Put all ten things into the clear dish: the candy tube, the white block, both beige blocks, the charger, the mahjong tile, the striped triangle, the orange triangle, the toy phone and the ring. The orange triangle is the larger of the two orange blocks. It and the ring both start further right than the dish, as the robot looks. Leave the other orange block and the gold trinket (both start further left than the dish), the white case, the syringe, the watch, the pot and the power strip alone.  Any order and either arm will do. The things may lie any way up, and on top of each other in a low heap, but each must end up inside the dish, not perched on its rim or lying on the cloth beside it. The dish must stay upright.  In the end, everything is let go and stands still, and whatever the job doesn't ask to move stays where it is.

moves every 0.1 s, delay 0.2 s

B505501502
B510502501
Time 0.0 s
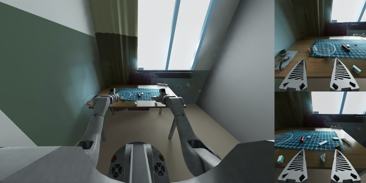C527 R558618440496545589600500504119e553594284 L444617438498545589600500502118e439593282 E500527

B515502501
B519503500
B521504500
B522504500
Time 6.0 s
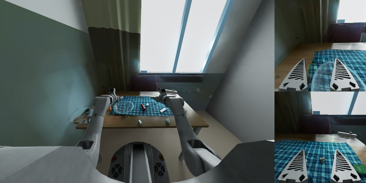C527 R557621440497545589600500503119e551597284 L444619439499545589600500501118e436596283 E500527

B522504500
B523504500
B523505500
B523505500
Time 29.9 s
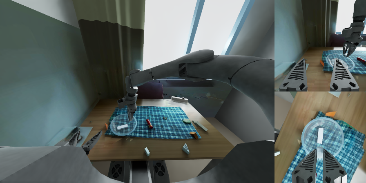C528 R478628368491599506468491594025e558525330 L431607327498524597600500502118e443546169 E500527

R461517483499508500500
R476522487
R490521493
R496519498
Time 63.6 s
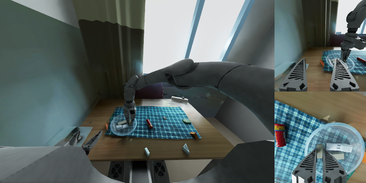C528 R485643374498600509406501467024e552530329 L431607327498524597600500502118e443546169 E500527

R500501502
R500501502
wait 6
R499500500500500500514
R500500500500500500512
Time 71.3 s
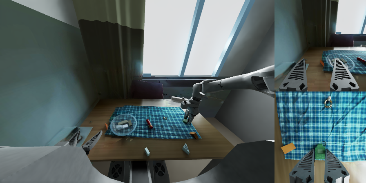C528 R617646380500600500506500600041e619527301 L431607327498524597600500502118e443546169 E500527

R503500500500500499495
R503500499500500499495
R503491499500500499506
R503482500
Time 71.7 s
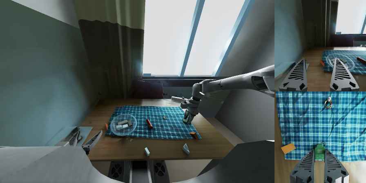C528 R617646380499600500506500600040e620526301 L431607327498524597600500502118e443546169 E500527

R504472500
R505467500
R505478501
R504492501
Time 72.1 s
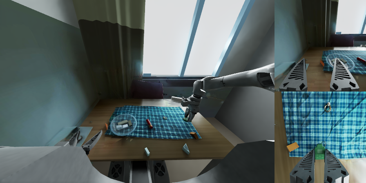C528 R616637380499600500506500600040e621524300 L431607327498524597600500502118e443546169 E500527

R504499499
R504500499
R504500499
R504500499
R504500499
R504500499
R503500499
R502500499
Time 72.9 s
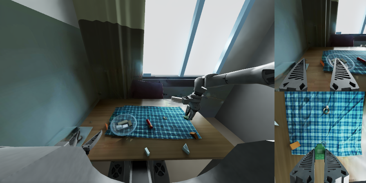C528 R617635381500600501506499600040e621522299 L431607327498524597600500502118e443546169 E500527

hold
hold
hold
hold
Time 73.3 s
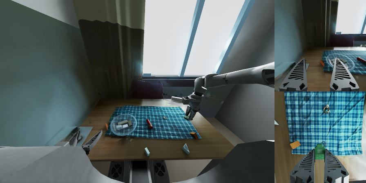C528 R617635380500600500506500600040e621521299 L431607327498524597600500502118e443546169 E500527

R493495500500499500500
R486491500500497500500
R468486500501491500500
R455483500501486500500
R439486501501480501500
R431492500501475500500
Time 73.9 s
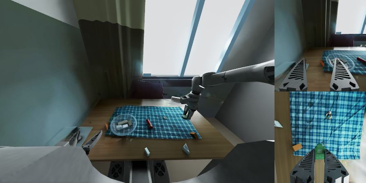C528 R606630380501600501495499600040e620519300 L431607327498524597600500502118e443546169 E500527

R425497500502470500500
R423498501502468500500
R423498500502466500500
R423500498502464500500
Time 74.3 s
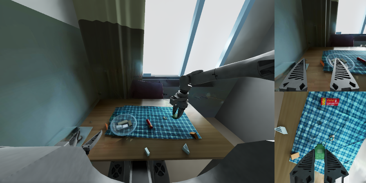C528 R580628379501600503458498591040e616514306 L431607327498524597600500502118e443546169 E500527

R423501496501464500500
R423502495501464500500
R424502496501463500500
R424502495501464500500
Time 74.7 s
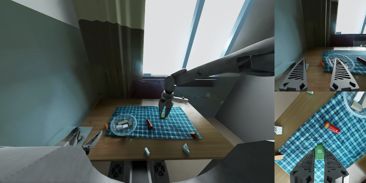C528 R550628378500600506420496560040e605512315 L431607327498524597600500502118e443546169 E500527

R424503494501466500500
R424503494500467500500
R424503494500469499500
R424503493500471499500
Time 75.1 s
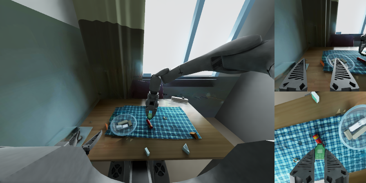C528 R521627378497600508401496516040e587514325 L431607327498524597600500502118e443546169 E500527

R427505492500476500500e443523512
R431507492500480500500e444527507
R452517491499489500500
R467523492498495500500
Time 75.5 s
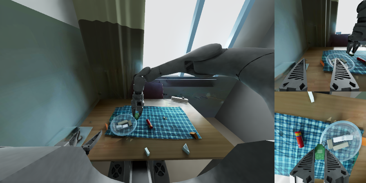C528 R493628377495600509401497483040e567520330 L431607327498524597600500502118e443546169 E500527

R482522494
R490519494
R496515495
R499512496
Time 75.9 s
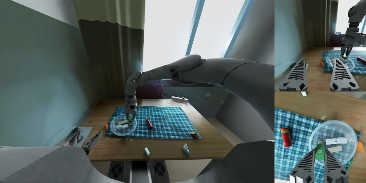C528 R485635376495600508402497479040e556527330 L431607327498524597600500502118e443546169 E500527

R498509496
R498507497
R498504497
R499502498
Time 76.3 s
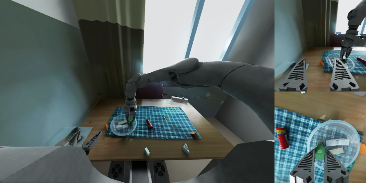C528 R485639375495600507402497479040e556529330 L431607327498524597600500502118e443546169 E500527

R499501498
R499501498
R498501498
R498501498
R499501497
R499502496
R499501497
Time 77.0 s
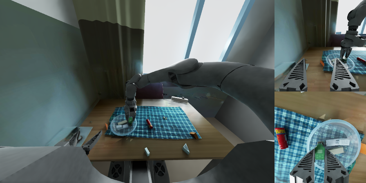C528 R485639376495600507402497479040e555530330 L431607327498524597600500502118e443546169 E500527

R499501498
R499501498
R499501498
R499501498
R499501498500500501514
R499501499500500500512
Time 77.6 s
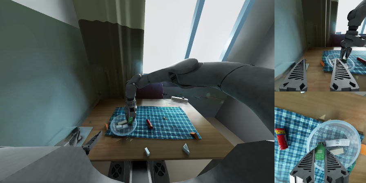C528 R485639375495600507402497479040e556530330 L431607327498524597600500502118e443546169 E500527

R500500500500500500508
hold
hold
hold
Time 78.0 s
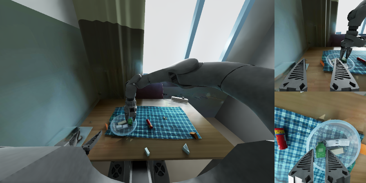C528 R485639375495600507402497479051e556529330 L431607327498524597600500502118e443546169 E500527

R499491499
R499482499
R508470501500504500500
R517462502500509501500
R536470509500521501500
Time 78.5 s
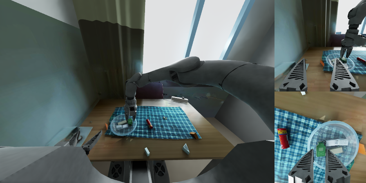C528 R487634374496600507402497480051e560526330 L431607327498524597600500502118e443546169 E500527

R552481512499531501500
R558492512499536501500
R554495511499537501500
R550497509499538501500
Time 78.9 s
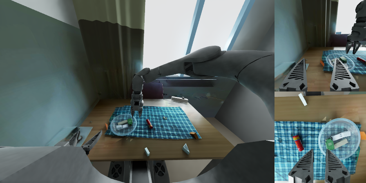C528 R504627378497600507402496517051e574519329 L431607327498524597600500502118e443546169 E500527

R548497508498538501500
R546498508498537501500e524490490
R545498508499537501500e520491491
R543496510500537501500
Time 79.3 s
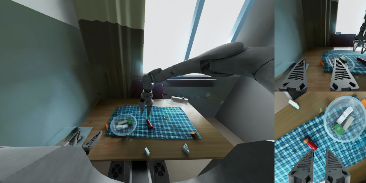C528 R523627381499600505423496564051e587516326 L431607327498524597600500502118e443546169 E500527

R544497508499537501500
R546499507498537501500
R546500507498537501500
R549505508499537501500
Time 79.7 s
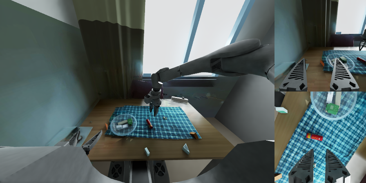C528 R541626385501600503465497594051e594516323 L431607327498524597600500502118e443546169 E500527

R551510508498537501500
R548517506498533501500
R544523506498529501500
R532522502499520501500
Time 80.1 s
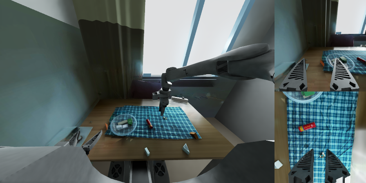C528 R560629389501600502514498599051e599520320 L431607327498524597600500502118e443546169 E500527

R521518500499513500500
R508510498499506501500
R501503499
R497500499
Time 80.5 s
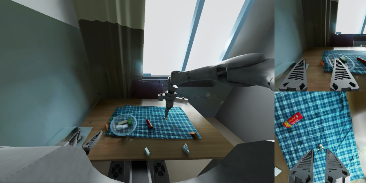C528 R571636390501600500533499594051e600525320 L431607327498524597600500502118e443546169 E500527

R496499500
R496499500
R496500500
R495500499
R495499499
R495499499
R496499499
R496499500
R496499500
R496499500
R496499499
R496499499
R496508500
R497516501
R496520500499499501500
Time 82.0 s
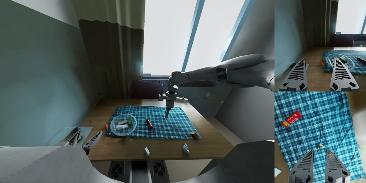C528 R571637391501600501534499594051e600527320 L431607327498524597600500502118e443546169 E500527

R496519500
R496515500
R497511500
R497507501
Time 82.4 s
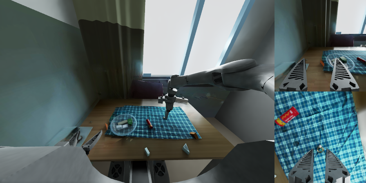C528 R571645390500600500533500594051e599530320 L431607327498524597600500502118e443546169 E500527

R497505501
R497503501
R497501501
R497499502
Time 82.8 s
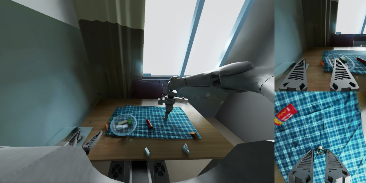C528 R571647390500600499533500594051e598532320 L431607327498524597600500502118e443546169 E500527

R497499502
R497499501
R497499501
R497499501
R497499501
R497499501
R497499501
R498500501
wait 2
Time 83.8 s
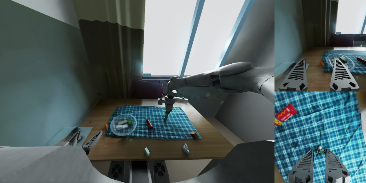C528 R570647391500600500533500594051e598532320 L431607327498524597600500502118e443546169 E500527

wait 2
R499499500500500500495
R499499499500500500495
R500500499500500500492
R501500500500500500492
R501499500501500500492
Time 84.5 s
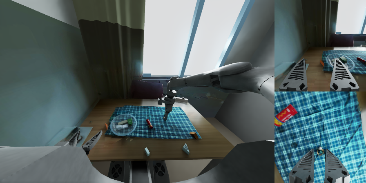C528 R570647391500600500532500595044e598532320 L431607327498524597600500502118e443546169 E500527

R501499500501500500492
R501499500500501500492
R502498501500501499492
R501499500500501500492
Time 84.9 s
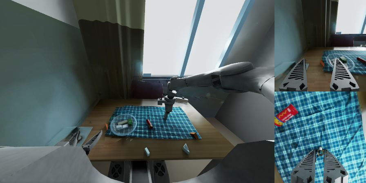C528 R570647391500600500532500595030e598532320 L431607327498524597600500502118e443546169 E500527

R501499499500501500492
R501499499500500500492
R500499499500500500495
R501499500500501500495
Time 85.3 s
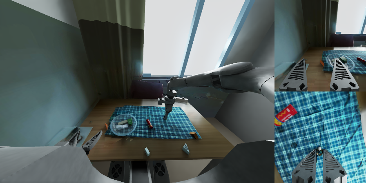C528 R570647391500600500532500595026e598532320 L431607327498524597600500502118e443546169 E500527

R501490500500501500506
R501481500
R502471500
R503467500
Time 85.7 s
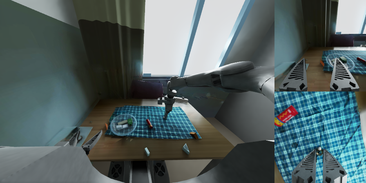C528 R569644391500600500532500595026e599530320 L431607327498524597600500502118e443546169 E500527

R503478500
R503491500
R504499498
R504500498
